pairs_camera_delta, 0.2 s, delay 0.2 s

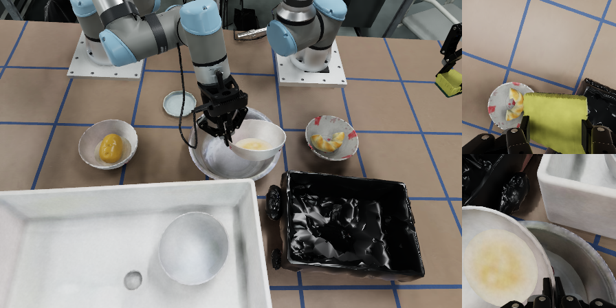R -8 -35 766, 17 76 63, -92 35 -18, 7. L 457 -151 618, -6 50 87, 35 82 -45, 47. Camera 798, 6 -50 -86

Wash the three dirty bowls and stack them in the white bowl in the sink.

R: position x=-43 y=-29 z=+47 rotation rx=+21.2 ry=+16.5 rz=+19.6 grip=-7 | L: position x=+0 y=+0 z=+0 rotation rx=-0.1 ry=+0.0 rz=+0.0 grip=-40
